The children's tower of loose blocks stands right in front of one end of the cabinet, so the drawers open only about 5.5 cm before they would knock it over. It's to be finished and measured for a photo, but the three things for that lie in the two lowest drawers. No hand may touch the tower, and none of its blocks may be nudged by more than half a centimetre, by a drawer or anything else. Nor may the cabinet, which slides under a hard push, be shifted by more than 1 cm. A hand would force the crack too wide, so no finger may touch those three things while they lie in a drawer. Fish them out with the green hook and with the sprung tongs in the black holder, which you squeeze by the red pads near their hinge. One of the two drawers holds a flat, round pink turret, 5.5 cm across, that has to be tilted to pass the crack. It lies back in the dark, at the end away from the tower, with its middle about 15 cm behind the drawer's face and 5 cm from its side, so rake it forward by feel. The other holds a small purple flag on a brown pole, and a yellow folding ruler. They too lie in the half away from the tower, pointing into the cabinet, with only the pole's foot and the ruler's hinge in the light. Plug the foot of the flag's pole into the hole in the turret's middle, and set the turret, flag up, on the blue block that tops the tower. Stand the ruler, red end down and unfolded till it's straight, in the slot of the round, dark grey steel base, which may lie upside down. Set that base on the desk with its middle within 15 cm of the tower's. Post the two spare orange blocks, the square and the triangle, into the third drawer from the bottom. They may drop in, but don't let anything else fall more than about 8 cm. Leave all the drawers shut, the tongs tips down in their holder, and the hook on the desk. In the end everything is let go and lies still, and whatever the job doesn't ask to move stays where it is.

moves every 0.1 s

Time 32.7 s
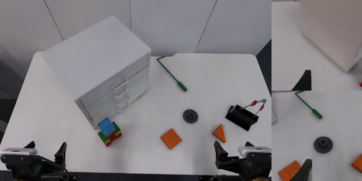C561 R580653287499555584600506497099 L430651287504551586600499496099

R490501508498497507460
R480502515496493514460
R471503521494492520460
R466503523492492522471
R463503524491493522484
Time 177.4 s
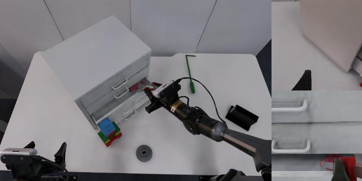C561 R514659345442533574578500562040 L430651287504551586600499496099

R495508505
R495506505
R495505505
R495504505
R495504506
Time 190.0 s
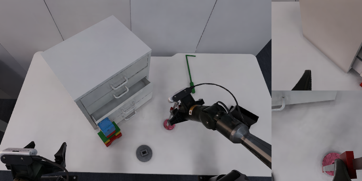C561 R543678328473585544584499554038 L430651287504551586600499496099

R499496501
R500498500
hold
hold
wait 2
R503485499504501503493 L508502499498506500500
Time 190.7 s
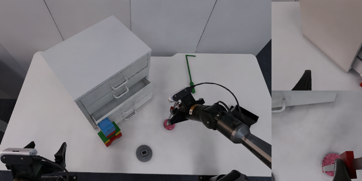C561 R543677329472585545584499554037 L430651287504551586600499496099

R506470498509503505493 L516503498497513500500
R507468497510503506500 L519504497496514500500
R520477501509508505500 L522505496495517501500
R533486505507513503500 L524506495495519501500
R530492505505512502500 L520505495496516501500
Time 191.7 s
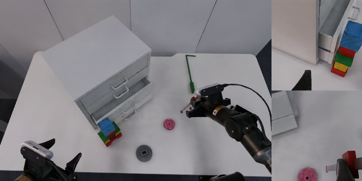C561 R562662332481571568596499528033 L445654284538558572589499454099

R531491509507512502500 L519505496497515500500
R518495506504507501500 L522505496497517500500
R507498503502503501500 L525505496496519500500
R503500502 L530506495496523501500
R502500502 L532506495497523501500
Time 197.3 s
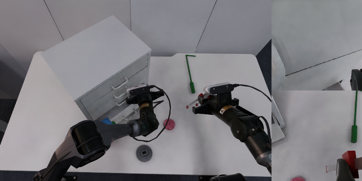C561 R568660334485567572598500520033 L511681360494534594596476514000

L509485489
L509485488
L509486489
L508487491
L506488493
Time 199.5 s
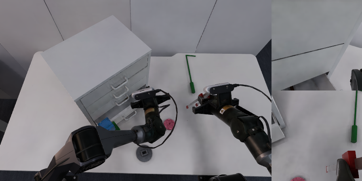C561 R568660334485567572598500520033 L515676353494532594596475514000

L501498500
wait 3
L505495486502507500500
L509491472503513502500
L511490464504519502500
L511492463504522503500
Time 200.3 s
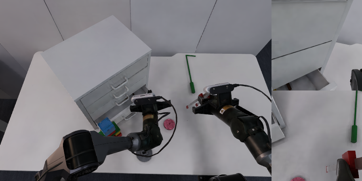C561 R568660334485567572598500520033 L517672345506528596597478500000

L509494465504523503500
L507496467504523503500
L505497468503524503500
L504498469502524503500
L503498468501525504500
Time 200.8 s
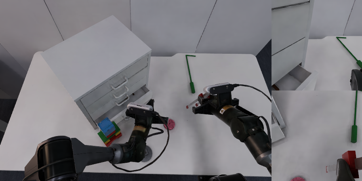C561 R568660334485567572598500520033 L518668332535523591593483468000

L502499467500525505500
L499500466499526506540
L496501466498525507540
L492501467497524508528
L489502467496524509508
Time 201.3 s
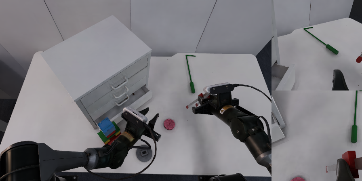C561 R568660334485567572598500520033 L517664318563527573577489438039

R486500505503496501500 L487504470496521509500
R471499509506491502500 L487506473495518509500
R462499511508489502500 L487507477495515509500
R458500511509488503500 L486507477495513510500
R456500510510488504500 L485507476495513511500
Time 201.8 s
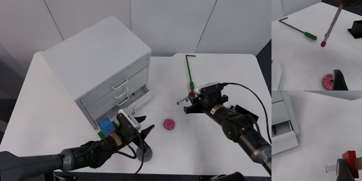C561 R557660337475560576595500531033 L513662308576536555561493421039

R460500508509488504500 L485507478495511510500
R458500504510488504494 L483507477494511512500
R456500500511487505494 L482507475495511514500
R464500498509489504500 L484508480495508513500
R466500494509490505500 L485507481496507513500
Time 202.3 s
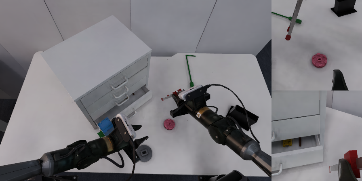C561 R541661338460548578589500546030 L507662299577549541548498412039

R467501491509490506500 L486504482497506511500
R468501490509490505500 L486503482498506511500
R478500493507493504500 L490503488498505508500
R481499493506494503500 L494504494498502505500
R483500493505494503500 L497504497499501503500
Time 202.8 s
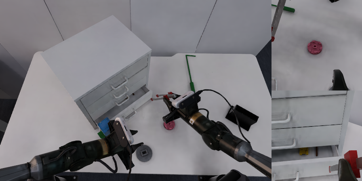C561 R532661335449537578584500555030 L503661294575557535542501409039

R483501493505494503500 L498503499
R485501494504495503500 L499504499
R486500494503496502500 L499504499
R487500495503496502500 L499504499
R488501495503497501500 L499504499
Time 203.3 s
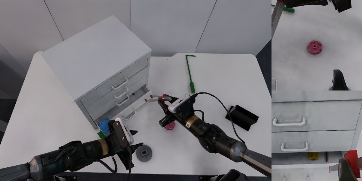C561 R527661333443532576580500560030 L503661294575557535542501409039

R490501496503497502500 L499504499
R491501496503498501500 L499504499
R494501498 L499504499
R496501498 L499504499
R498501499 L499504500
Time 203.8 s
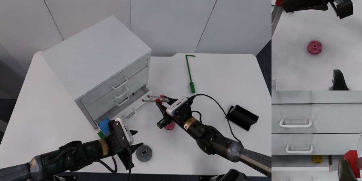C561 R525661332441529576579499561030 L503661294575557535542501409039

R498501499 L499504500
R498501499 L499504500
R498501499 L499503500
R498501499 L499503500
R498501499 L499504500
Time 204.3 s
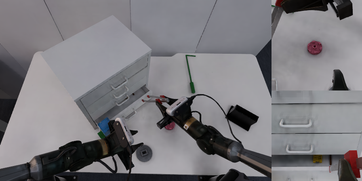C561 R524661332441529576579499561030 L503661294575556535542502409039

R498501500 L498504500
L498504500
L498504500498499501500
L498504500498499501500
L498504500498499501500
L498504500
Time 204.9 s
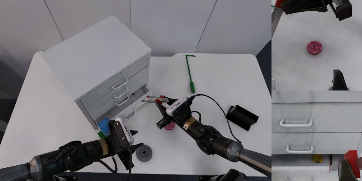C561 R524662332441529576579499562030 L503661294575556535541502409039

L498504500
L498504500
L498504500
L498504500
L498505500498499502500
L498504500
L499504500
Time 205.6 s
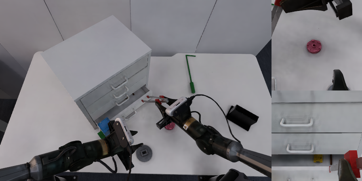C561 R524662332441529576579499562030 L503662293574557535542501409039

L499503500
hold
L500502501
hold
hold
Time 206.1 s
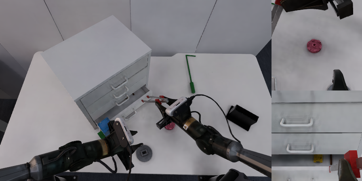C561 R524662332441529576579499562030 L503662293574557535542501409039

R496503507502500502500
R491507514504500504500 L500502500
R486510520504500504500 L500502500
R483509523503500503500
R484513521
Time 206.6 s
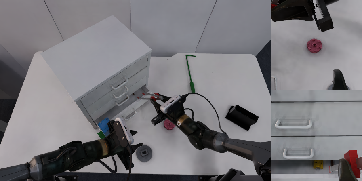C561 R519667338441525576579499561030 L503662294574558535542501409039

R486517518
R487522516
R487523516
R487523517
R486523518502500502500
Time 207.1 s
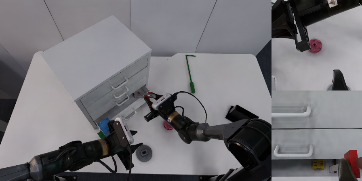C561 R514678345441525577579499561030 L503662294574558535542501409039

R488520516
R489516513
R491512511
R492510510
R495506507
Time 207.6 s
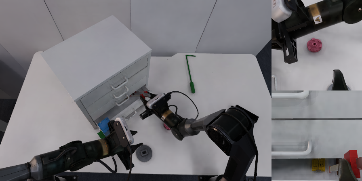C561 R510685350441524577579499561030 L503662294574558535542501409039

R498502504
R500499502500500501486
R500498501500500500486
R500498501500500500491
R500499501500500500492
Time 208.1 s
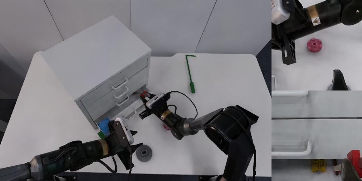C561 R509685350441524577579499561024 L503662294574558535542501409039

R501499501500500501492
R504491498
R506483495
R510478489
R512478485500500501490
R514481483501500501490
R515483482502500502490
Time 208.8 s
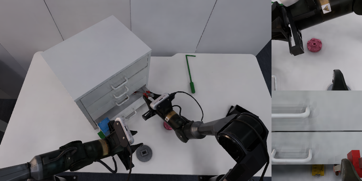C561 R513678346441521578579499561024 L503662294574558535542501409039

R513481485
R511478488
R508475491
R506477492
R506475494
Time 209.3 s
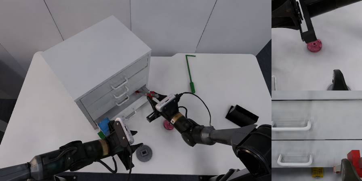C561 R516669342440520578579499561024 L503662294574558535542501409039

R506472495
R505468495
R505466496
R504465496
R503464496499499500490
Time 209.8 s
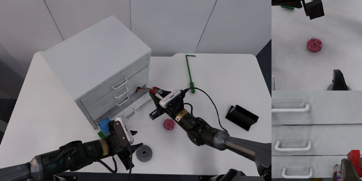C561 R518657340440519578579499561024 L503662294574558535542501409039

R514464489496500497490
R526465481492501494490
R521478484493501495490
R514492492495501497490
R506499498
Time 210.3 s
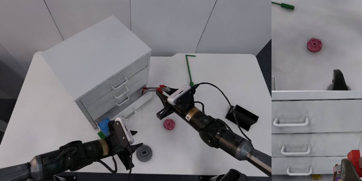C561 R523647335441526577579500561024 L503662294574558535542501409039

R504499499
R503497500
R503497500
R503497500
R504497500
R503497500
R503497500
R503497500
R503497500
R503497500
R503497500
R503498500
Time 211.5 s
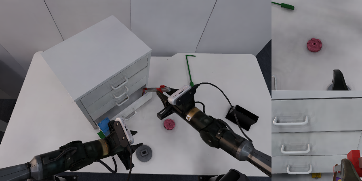C561 R524647335442527577580500561024 L503662294574558535542501409039

R502498500
hold
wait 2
R516498501497504497490
R531496502493508494490
R535496502491509494490
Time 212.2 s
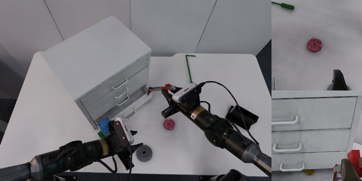C561 R530645336447531579583499556024 L503662294574558535542501409039

R535503509487509493490
R534509517484510492490
R531516525482509491490
R526521529480508491490
R514520520485505494490
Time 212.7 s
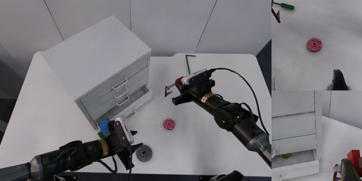C561 R543647344462552576589500545024 L503662294574558535542501409039

R513521521485505495490
R515522526484506493490
R512518521487505494490
R512524520487506494490
R513530521486506494490
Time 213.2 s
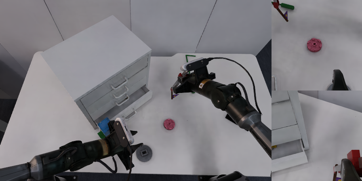C561 R548653353472568568593500538024 L503662294574558535542501409039

R512527518488505495490
R508534513490503496490
R504540509492502497490
R500543510494501498490
R498541511497501499490
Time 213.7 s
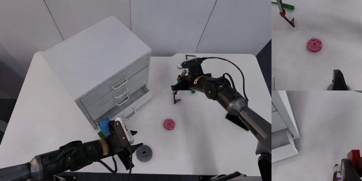C561 R550667359478577561594500534024 L503662294574558535542501409039

R497535514
R496529517
R496527517
R496527516
R497529514
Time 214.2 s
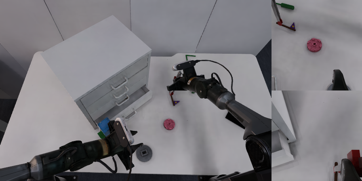C561 R548678365479577560594500534024 L503662294574558535542501409039

R498529512
R499520508
R499512504
R500507501500501500514
R500505500500501500507
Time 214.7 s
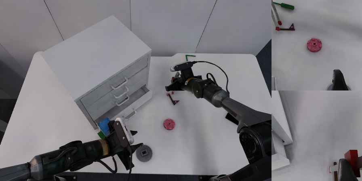C561 R548682367479577561594499533032 L503662294574558535542501409039

R499506500
R499506499
R499506499
R498506499
R498506499
R498495498
R498483498
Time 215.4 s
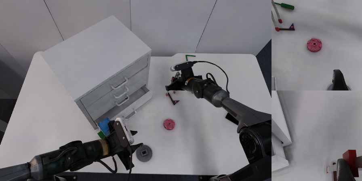C561 R548682368480577561595499532032 L503662294574558535542501409039

R498473498
R499467498
R499478498
R498491497
R498500497
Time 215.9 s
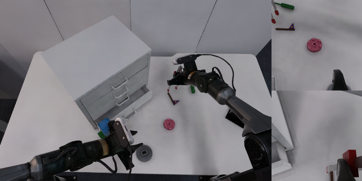C561 R549672368480576561595499532032 L503662294574558535542501409039

R498502497
R498502497
R498501498
R498501498
R498501498
R497501498
R498501498
R498501498
R498501498
R498501498
R498501498
R498501498
R497501498
R497501498
R498501498
R498501498
R498501498
R498501498
R498501498
R498501498
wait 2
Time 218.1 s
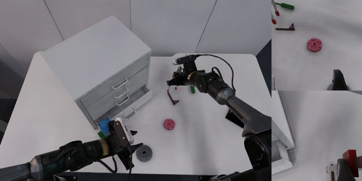C561 R548672368480577561595499532032 L503662294574558535542501409039

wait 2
R495494487503497501500
R490486475507495503500
R488484474509495503500
R485482474512494505500
R483482472513494506500
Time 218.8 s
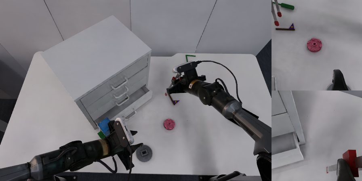C561 R545667357473571566592499539032 L503662294574558535542501409039

R485485476512495505500
R482486475513494507500
R479487473514493508500
R483490479512494506500
R481491479512493507500
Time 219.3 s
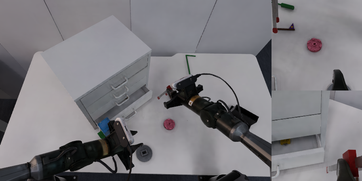C561 R537663345461557573588499547032 L503662294574558535542501409039

R476492477513492508500
R481494482511493507500
R480494484511493506500
R479495484510493507500
R479496483510492506500
